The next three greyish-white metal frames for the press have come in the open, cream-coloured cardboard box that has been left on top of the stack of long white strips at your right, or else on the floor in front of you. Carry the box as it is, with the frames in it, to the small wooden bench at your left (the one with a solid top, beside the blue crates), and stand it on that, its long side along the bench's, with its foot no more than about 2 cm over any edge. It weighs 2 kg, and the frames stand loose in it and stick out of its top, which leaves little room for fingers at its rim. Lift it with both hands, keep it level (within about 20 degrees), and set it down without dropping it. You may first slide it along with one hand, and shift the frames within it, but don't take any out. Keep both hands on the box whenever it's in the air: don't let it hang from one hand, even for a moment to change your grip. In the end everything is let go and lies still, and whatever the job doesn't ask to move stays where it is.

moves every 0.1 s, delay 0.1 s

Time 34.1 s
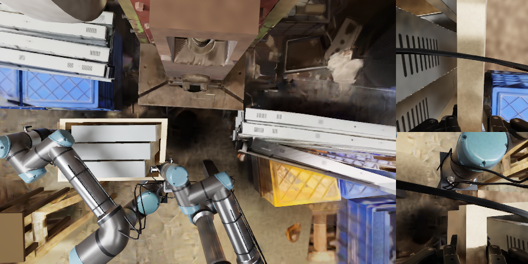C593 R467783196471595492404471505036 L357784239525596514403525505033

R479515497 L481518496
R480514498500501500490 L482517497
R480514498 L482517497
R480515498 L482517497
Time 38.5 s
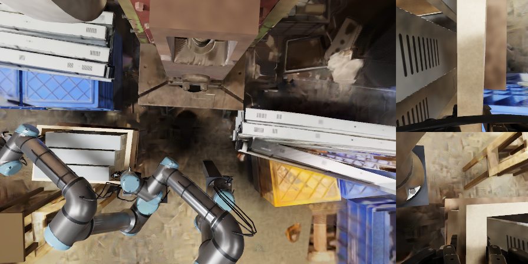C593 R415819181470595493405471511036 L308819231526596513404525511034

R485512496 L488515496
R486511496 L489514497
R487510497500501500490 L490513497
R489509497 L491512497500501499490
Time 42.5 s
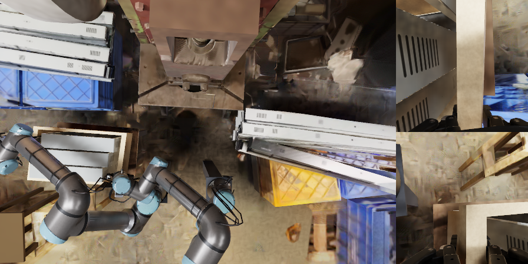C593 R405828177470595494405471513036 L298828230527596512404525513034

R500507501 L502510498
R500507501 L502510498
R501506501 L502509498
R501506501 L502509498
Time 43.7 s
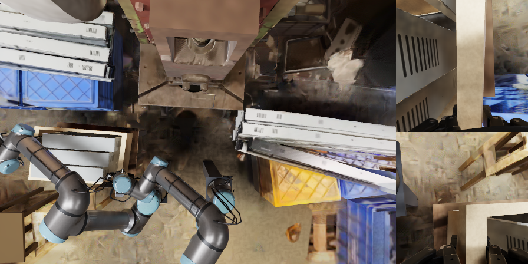C593 R405830177470595494405471513036 L298830230527596512404525513034

R501506501 L502509499
R500506501 L502509499
R500506501 L502509499
R500506501 L502509499
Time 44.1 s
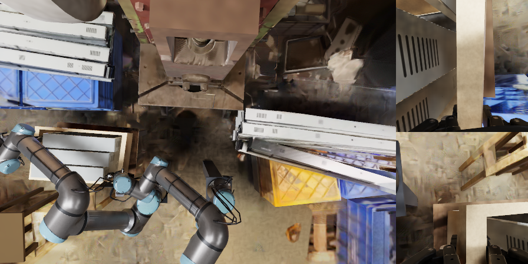C593 R404831177470595494405471513036 L298831230527596512404525513034

R501506501 L502509499
R501506501 L503508499
R501506501 L503508499
R501506501 L502509499
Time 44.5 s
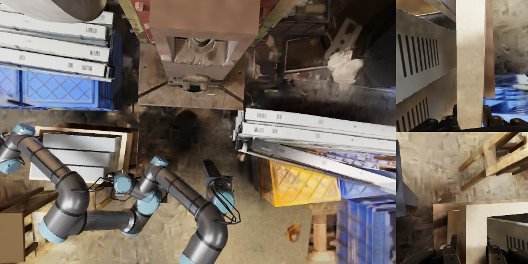C593 R404832177470595494405471513036 L298832230527596512404525513033

R500506501 L502508499
R500506501 L502509499
R500506501 L502509499
R501506501 L502509498
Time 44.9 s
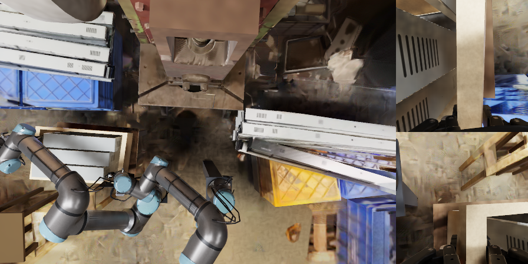C593 R404832177470595494405471513036 L298832230527596512404525513033

R501506501 L503509498
R501506501 L503509498
R501506501 L502508499
R500506501 L502509499
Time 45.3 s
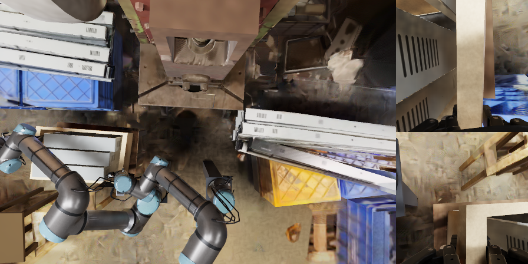C593 R405833177470595494405471513036 L298833230527596512404525513033

R500506501 L502509499
R500500500 L500500500500500500490
R500500500
hold
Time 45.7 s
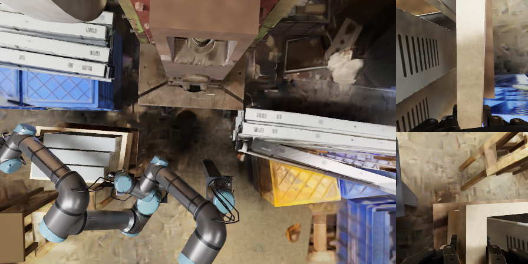C593 R404833177470595494405471513036 L298833230526596513404525514034

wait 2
R500501501 L500501500
R500503501 L500503500
R500503501 L500503500
R501504500 L501504500
R501505500 L501505500
R501505500 L501505500
R501506500 L501506500
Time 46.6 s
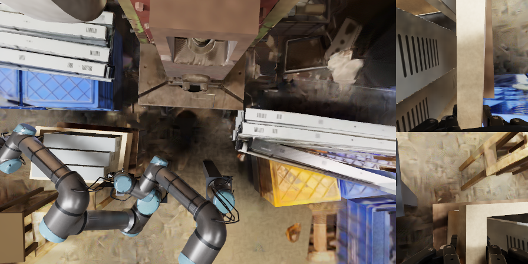C593 R404833177470595494405471513036 L298833230526596513404525514033

R501507500 L501507500
R501506500 L501507500
R501507500 L501508500
R501507500 L501508500
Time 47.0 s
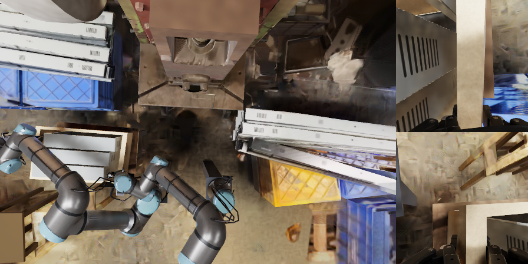C593 R404834177469595494405470513036 L298833230526596513404524514033

R500500500 L500500500
L500500500500500500490
hold
hold
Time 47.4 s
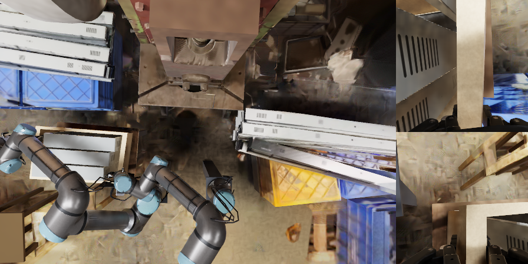C593 R404834177470595494405471513036 L298833230526596513404524514033

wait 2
R500502501 L500502500
R500503501 L500503500
R501504501 L500503500
R501505500 L500504500
R501506500 L501505500
R501506500 L501506500
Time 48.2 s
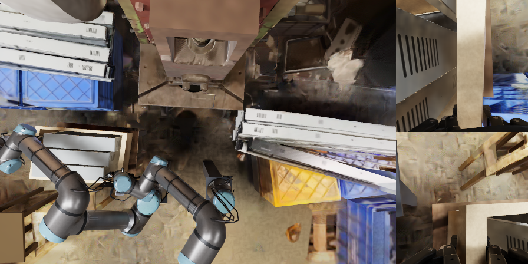C593 R404834177470595494405471513036 L297833230526596513404524514033

R501506500 L501507499
R501507500 L501507499
R501507500 L501507499
R502508500 L502508499
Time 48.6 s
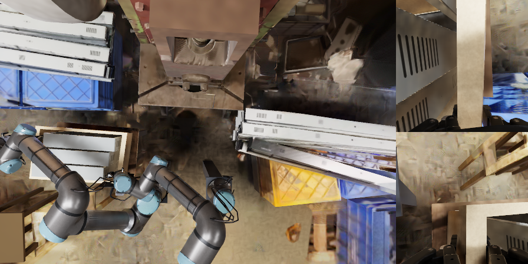C593 R403834177469595494405470513036 L297833230525596514404523514033

R500500500 L500500500500500500490
R500500500500500500490
L501499499
hold
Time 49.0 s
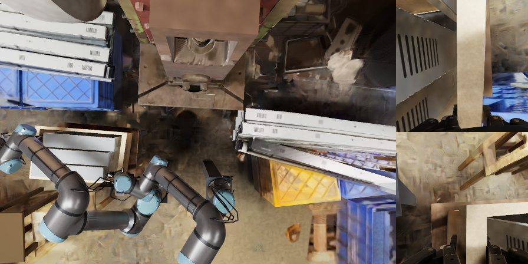C593 R403834177469595494405470513036 L297833230525596514404523514033

hold
R500501500 L501501500
R500502500 L501502500
R500502500 L501503500
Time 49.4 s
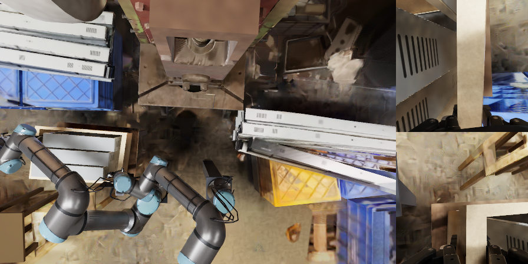C593 R403834177469595494405470513036 L297833230525596514404523514033

R500502500 L501503500
R500502500 L501503500
R500502501 L501503500
R500502501 L501503500
R500502501 L501503500
R500502501 L501503500
R501502501 L501503500
R501503501 L501504500
R501504501 L501505500
R500505501 L501505499
R501505501 L501505499
R501505500 L501505499
R501504500 L501505499
R501504500 L501505499
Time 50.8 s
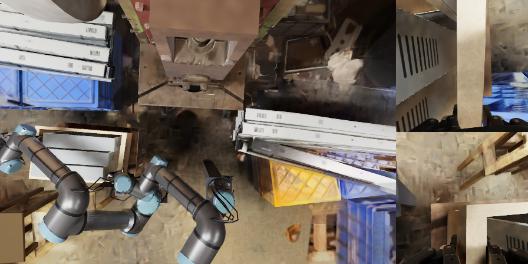C593 R403834177469595494406470513036 L297833230525596514404523514033

R501504500 L502505499
R501504500 L502505499
R501504500 L502505499
R501504500 L502505499
R501504500500500500529 L502505499499500499528
R501504500500500499529 L502505499499500499528
R501504500500500499529 L502505499499500499528
R501504500500500499529 L502505499499500499528
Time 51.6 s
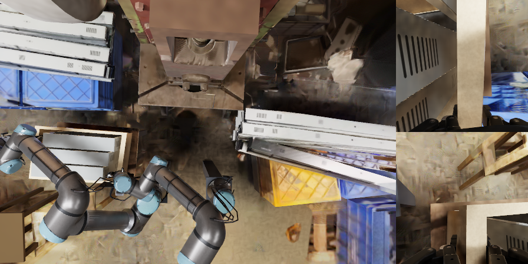C593 R403834177469595494406470513043 L297833230524596514404523514037

R501504501500500499521 L502505499499500499523
R501504501500500500505 L502505499499500499506
R501503501 L502505499
R501502501 L502503499
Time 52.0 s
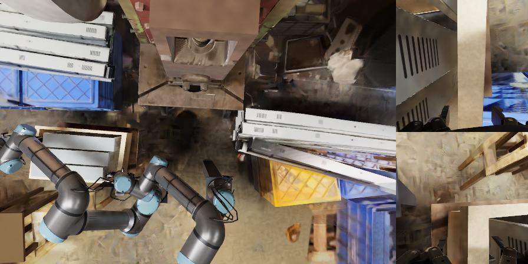C593 R403835177469595494405470512065 L297834230525596514404523514060

L501502500
hold
hold
hold
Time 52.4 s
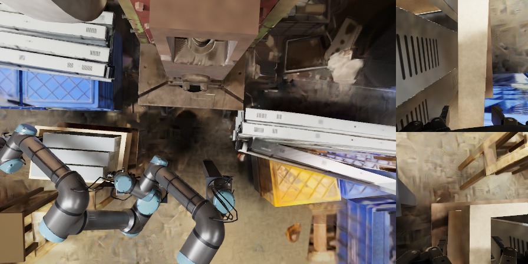C593 R403835177469595494405470512065 L297834230525596513404524514060

hold
R504484501 L496485498
R509470502 L492470496
R513449502 L488449494
R516432503 L485431492
R515421503 L486418492
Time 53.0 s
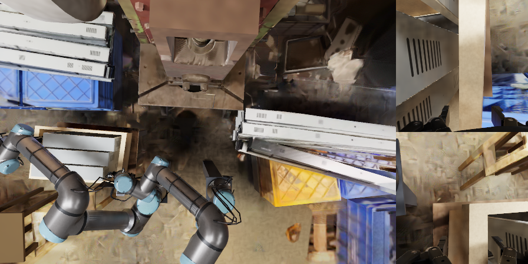C593 R406827178469595494405470513065 L296827229526596513404524514060

R514414503 L488411493
R510432502 L492429495
R507452501 L495450496
R504472500 L497470497
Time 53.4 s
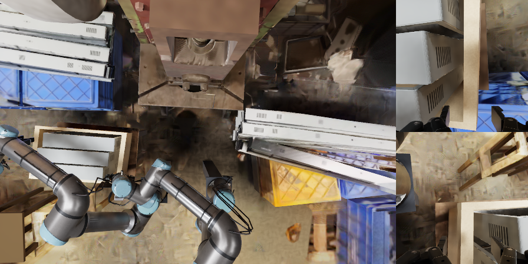C593 R409810178469595494405470513065 L293809228526596513404524514060

R502485500 L498484498
R500493500 L498491499
L499494499
R499503500 L499496499
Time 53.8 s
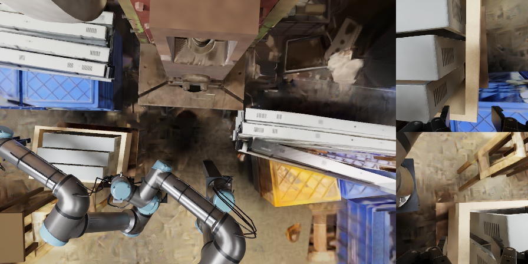C593 R409805178469595494406470513065 L293806228526596513404524514060

R499505500 L499497499
R499506500
R499506500
R500505499
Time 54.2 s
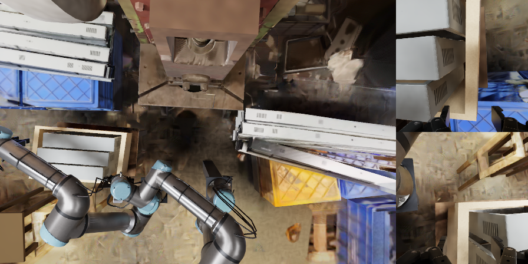C593 R409805179469595494406469512065 L292804227525596514404523514060

R500503499
hold
hold
hold
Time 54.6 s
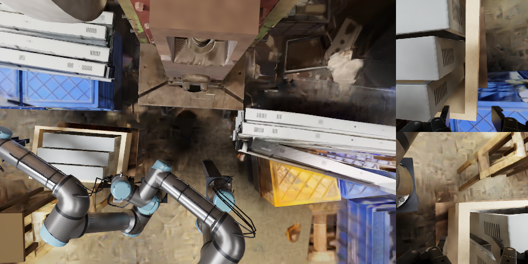C593 R409806178469595494406470513065 L292804227525596514404523514060

hold
hold
hold
hold
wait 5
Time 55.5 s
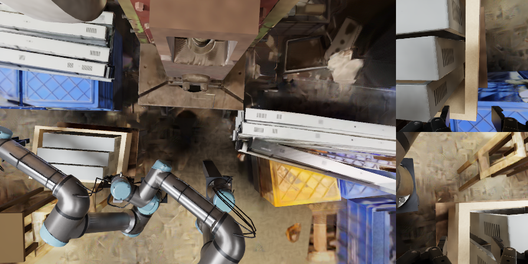C593 R409806178469595494405470513065 L292805227525596514404523514060

hold
hold
hold
hold
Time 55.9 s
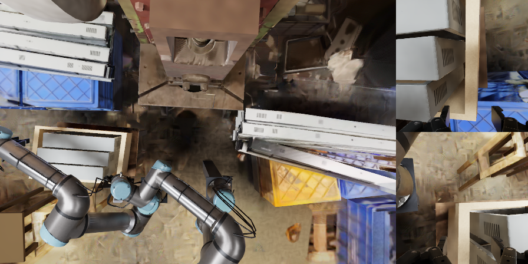C593 R409806178469595494405470513065 L292805227525596514404523514060

hold
hold
hold
hold
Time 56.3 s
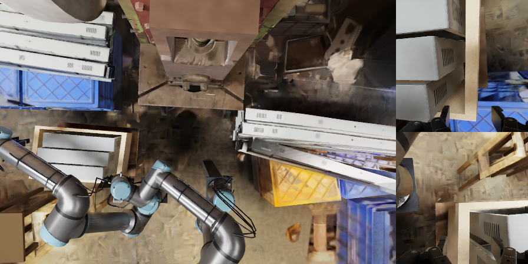C593 R409806178469595494406470512065 L292805227525596514404523514060

hold
hold
hold
hold
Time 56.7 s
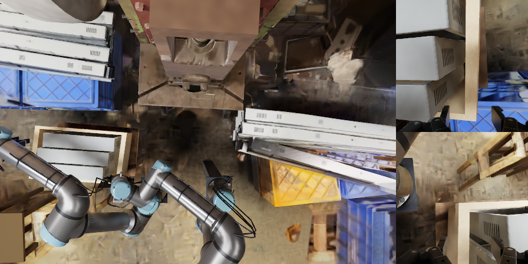C593 R409806178469595494406470512065 L292805227525596514404523514060

done
